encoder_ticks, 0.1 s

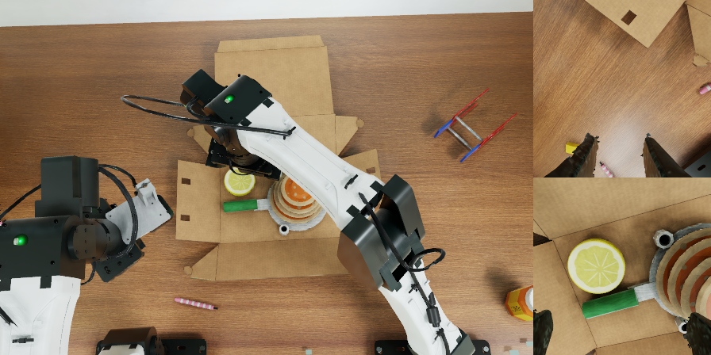R joints 45 131 126 -81 5 58, 335 69 121, 11 -2 -99, -23 -97 -1, 82. L joints 3 58 62 -79 1 57, 182 257 192, 26 -1 -96, -78 -59 -21, 31. Camera 17 12 867, 36 3 -93, 0 -100 -3
2562,3539,3483,1130,2106,2713,82,2081,2706,2751,1151,2064,2696,31

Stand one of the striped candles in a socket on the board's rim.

2537,3436,3423,1133,2123,2658,82,2010,2700,2727,1131,1995,2677,30
